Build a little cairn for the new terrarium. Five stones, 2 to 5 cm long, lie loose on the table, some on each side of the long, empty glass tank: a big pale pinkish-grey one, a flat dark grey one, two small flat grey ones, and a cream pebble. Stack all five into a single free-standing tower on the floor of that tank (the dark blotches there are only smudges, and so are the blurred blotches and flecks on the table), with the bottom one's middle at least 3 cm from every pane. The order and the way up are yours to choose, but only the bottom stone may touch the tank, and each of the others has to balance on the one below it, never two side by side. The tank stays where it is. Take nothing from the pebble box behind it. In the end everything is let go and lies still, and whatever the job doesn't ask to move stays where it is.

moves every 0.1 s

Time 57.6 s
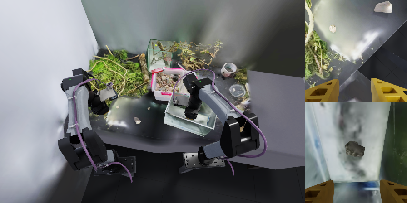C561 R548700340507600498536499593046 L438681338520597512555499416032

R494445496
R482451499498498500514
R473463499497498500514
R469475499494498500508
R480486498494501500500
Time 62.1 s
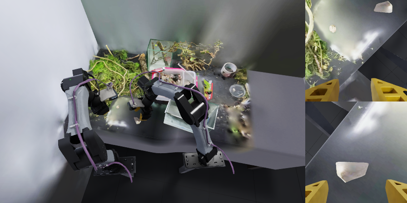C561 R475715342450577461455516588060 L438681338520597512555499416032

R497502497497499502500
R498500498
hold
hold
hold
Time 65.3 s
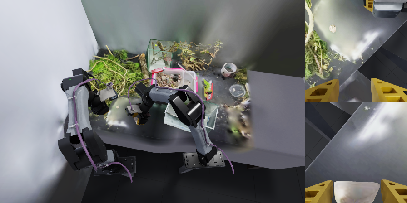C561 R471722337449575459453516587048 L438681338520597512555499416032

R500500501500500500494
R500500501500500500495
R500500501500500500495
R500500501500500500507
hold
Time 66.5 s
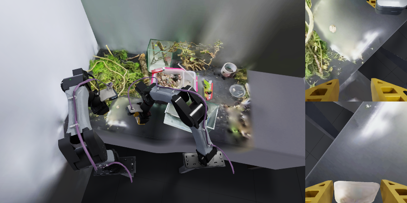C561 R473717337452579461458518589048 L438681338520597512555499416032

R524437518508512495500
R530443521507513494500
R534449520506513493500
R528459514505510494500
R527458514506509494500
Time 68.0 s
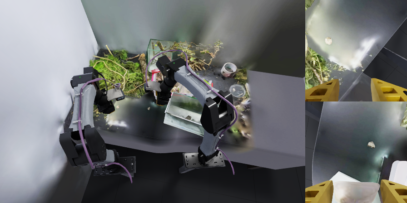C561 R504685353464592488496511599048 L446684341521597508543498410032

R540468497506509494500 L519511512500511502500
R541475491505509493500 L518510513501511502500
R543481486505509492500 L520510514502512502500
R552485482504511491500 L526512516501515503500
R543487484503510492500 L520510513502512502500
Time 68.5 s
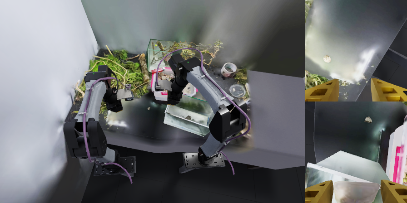C561 R518680350471595495508508599048 L455688344521598503529497404032

R543491484503510492500 L519509514502512502500
R544496483503510492500 L520508516503513502500
R551499481503511490500 L526511518502517503500
R541495485504509492500 L522507517503514502500
R539497485505509492500 L521504519505514502500
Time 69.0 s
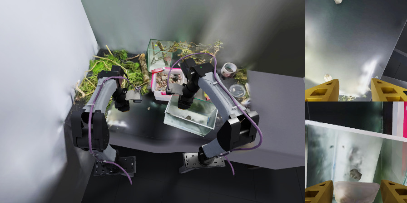C561 R532681345479598498520506598048 L463694347519598497514495401032

R541503483504509491500 L522502521506514502500
R548507482503511490500 L527504523505517502500
R537502488505509492500 L522503520504514502500
R532509492505507493500 L522505520504514502500
R529518493506505493500 L525506520505516502500
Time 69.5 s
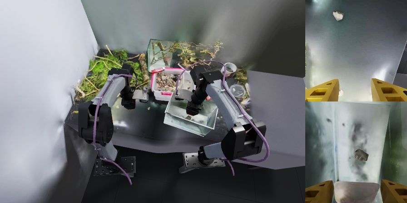C561 R544687339487599497531507595048 L472697351517598495499496400032

R530524494506506494500 L529507521505518501500
R520526499507503495500 L533512523505520502500
R510525506509501497500 L534515524505522502500
R505518509509499498500 L528512521505518501500
R502516511509499498500 L526518518504519501500
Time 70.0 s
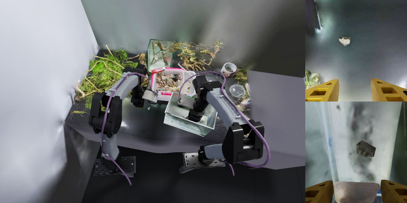C561 R549699336491599496536507593048 L483704356514599493478496402032

R500515511508499498500 L522521517505519501500
R500515509507499498500 L521520516505517501500
R499517508505500498500 L516521513505514501500
R498516508505500498500 L512518511505510500500
R498516507505500498500 L508517509504508500500
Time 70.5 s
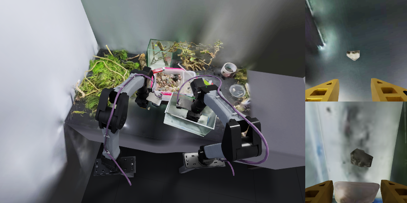C561 R549706338491600499535504593048 L488712359513599493464498407032

R499511506505500498500 L506516505502506501500
R500509507505501498500 L505513501501505501500
R500508507504501499500 L505509500501504501500
R500508506504501498500 L505506499501504501500
R500508505503500498500 L505504499501504501500
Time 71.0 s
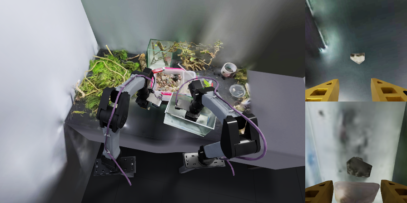C561 R547711339491600500535503593048 L489715360513599494462500408032

R499507504504500498500 L504504499500504501500
R500507504504500498500 L504504499500504501500
R501505503503501498500 L503504499500503501500
R502502503503501498500 L501503499
R502500503503501498500
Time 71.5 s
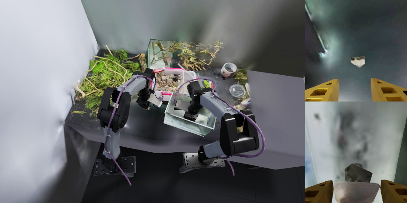C561 R546713340491600501535503593048 L490716360512599494459500409032

R503499502503500498500
R503499502503500498500
R503499501503500498500
R502499501503500498500
R502498501
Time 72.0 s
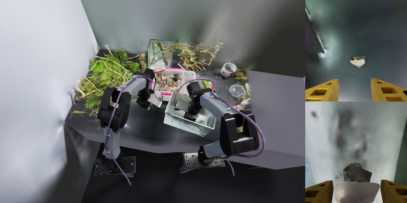C561 R547714340492600501535502594048 L490716360512599494459500409032

R501496502
R501496502
R500497501
hold
hold
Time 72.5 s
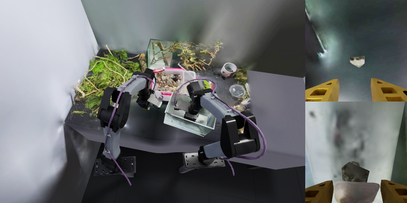C561 R547713340493600503536499593048 L490716360512599494459500409032

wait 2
R498501500 L502506498500498500500
R497503500 L504512496501497500500
R497503500 L504511497
R498504500 L506510500502497499500
R498504500 L506507503503497499500
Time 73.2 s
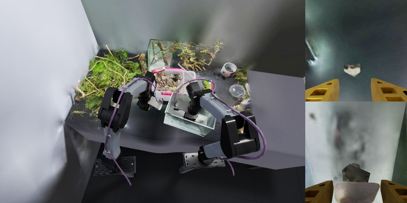C561 R547714340493600504536499593048 L490720358512599494459499409032

R498504500 L505508502502496499500
R498504500 L504508501502497499500
R498505500 L504508502501497499500
R498505500 L504509502501497500500
R498505499 L504507503
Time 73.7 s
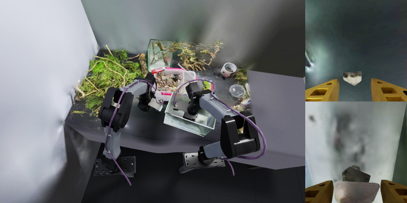C561 R546714340493600505536498593048 L491724358512599495460500408032

R498505500 L504505502
R499506499 L503502502
R499506499 L502500502
R500506499
R500505499 L501500501500498500495
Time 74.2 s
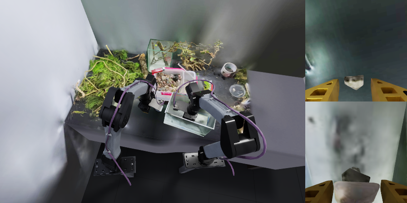C561 R546715341492600505536498593048 L491724358512599496461501408031

R500505499 L501500501500498500495
R500505499 L501500501500499500494
R500505499 L501500501500499500494
R500504499 L501499501501500499494
L501499501501500499494
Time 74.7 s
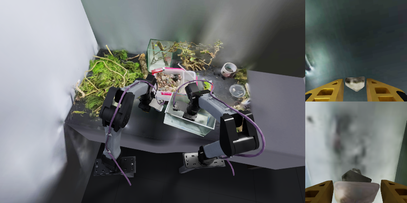C561 R546716340493600504536499593048 L491725358512599496462501408021

L500499501501500500494
L500499499500500500495
L500499499500500500495
L500499499500500500507
hold
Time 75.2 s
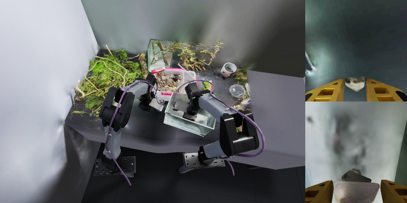C561 R546716341493600504536499593048 L492725358512599496462501408021

hold
hold
R500500499499500500514
R500500499499500500508
hold
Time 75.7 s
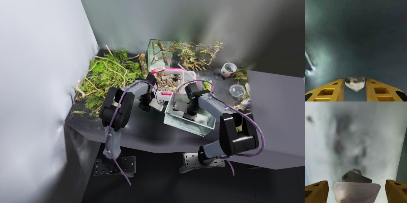C561 R546716340493600503536500593058 L492725358512599496462501408021

hold
hold
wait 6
R500490500
R500482500
R502472500
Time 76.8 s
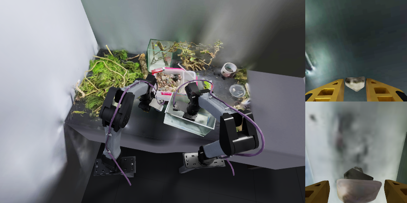C561 R546715340493600502536501593056 L492725358512599496462501408021

R503464500
R505460497502500501495
R507460494501500501495
R511462492500500501494 L500484499
R514463490499499500494 L500469499
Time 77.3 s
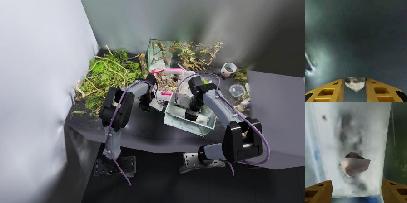C561 R547702340493600504537499593049 L491724357512599495462500408021

R521459488499499500494 L501447500
R527455485499498501494 L503427504
R536452482500505502494 L510416504
R540453479501511504494 L514416497499499499500
R535463478500513505494 L518433489496499500500
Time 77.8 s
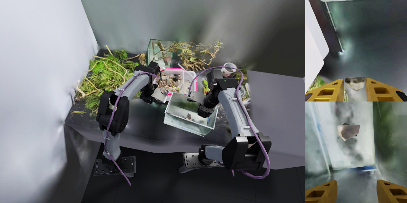C561 R561686337493600507548497588038 L497699360514599500461505408021

R529472479500512506494 L520448484495499501500
R523479481500511506495 L521459482494498501500
R515484486501507505500 L515472487494498501500
R515485489503507505500 L520479490496497500500
R518485490505508505500 L525486490497497499500
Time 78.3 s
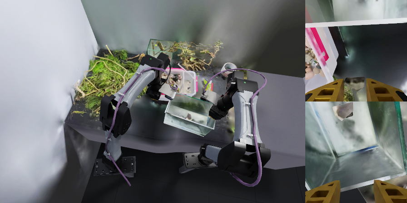C561 R571680331490599507563501578033 L505682355515599500461506408021

R524485490506512505500 L534486490498497498500
R517486492506508504500 L529487494499498498500
R516487493507507503500 L531493495499497498500
R518488493508508503500 L533500493498496498500
R524488492509511503500 L541503491498497498500
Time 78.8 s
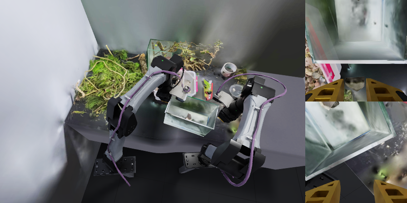C561 R582678327489599513577500564033 L518678350517599500461507408021

R517489494508507502500 L534502494498497498500
R517489495507506502500 L532509496498497499500
R520489495508508502500 L531516497496496501500
R526489493508511502500 L536523495495497502500
R519491496506508502500 L531520497496497501500
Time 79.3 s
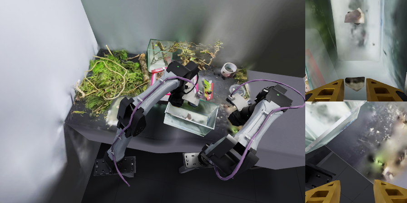C561 R592676322491598520587497550033 L531683344516599497461503408021

R516492498505506503500 L526524497497497501500
R516493499504506504500 L525526499498497500500
R520493497503508505500 L530532500498497500500
R515494498503506504500 L528532502
R507495500503502503500 L527535504
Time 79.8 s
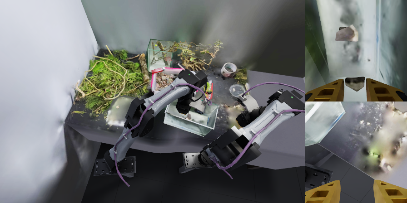C561 R599675320491597522592500540033 L538691340511599493462498408021

R500495501503499502500 L524532507501498498500
R498495502503498501500 L523531507502498497500
R498495502503499501500 L522531507501498498500
R498495502503499501500 L519527507
R498495502503499501500 L517524509502499497500
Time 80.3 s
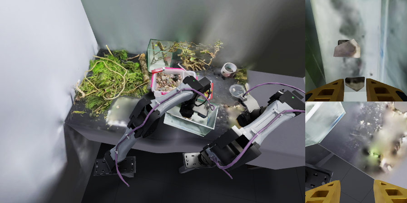C561 R600675320490597523592500539033 L544700338511599493463497407021

R499496502503499501500 L514521509502499497500
R499497501 L512520509
L513517509502499498500
L512518508
L512519507
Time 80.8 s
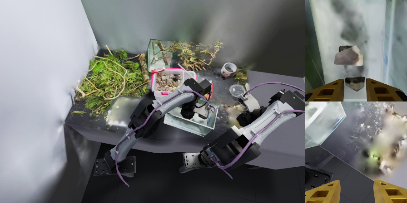C561 R599674321489596525592500540033 L546703338512599493463498407021

L510520507
L509518508
L508516508
L507513509
L507512508
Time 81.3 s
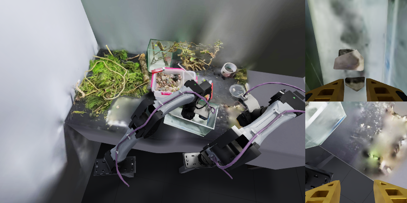C561 R599674321489596525592500540033 L547705337513599493463499407021

L506512508
L506512508
L505510507
L504505506
L503500505
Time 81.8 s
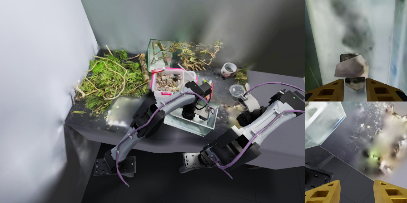C561 R599674321489596525592500540033 L548709338512599493463498407021

L502497504
L501497503
L501497502
L501497502
L501497502
L500498501
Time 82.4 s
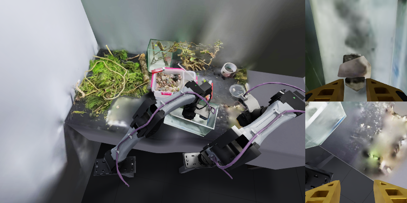C561 R599674321489596525592500540033 L549708339513599495463500407021

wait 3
L500502499
L500504498499501500500
L501505497
L501507497
L501508496
L500509496500501500500
L500510495
L499509495
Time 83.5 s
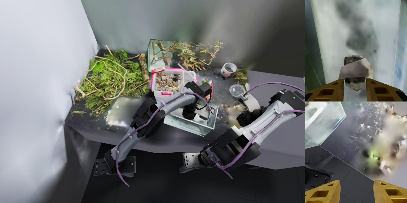C561 R599674321489596525592500540033 L549710339514599495463500407021

L500506496
L499505495
L499505495
L498505494
L498504495
